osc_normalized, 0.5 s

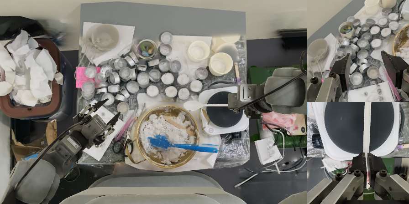R 297 -262 99, 6 6 -100, 100 1 6, 7. L 279 109 188, 61 -46 -64, -71 -68 -19, 43. Camera 137 -1 1196, 15 0 -99, -1 -100 0

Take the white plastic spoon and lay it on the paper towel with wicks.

[0.115, 0.702, 0.184, -0.005, -0.145, 0.539, 1.00, -0.079, -0.606, -0.099, 0.056, 0.056, -0.404, 0.15]
